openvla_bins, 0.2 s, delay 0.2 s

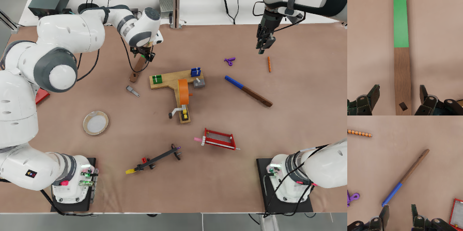R 410 -316 816, 5 60 80, 4 80 -60, 35. L -198 -341 1038, -32 24 92, 90 39 21, 65. Camera 934, -1 -35 -94

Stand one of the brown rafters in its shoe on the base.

128 128 128 128 128 128 106 123 132 142 128 128 128 196
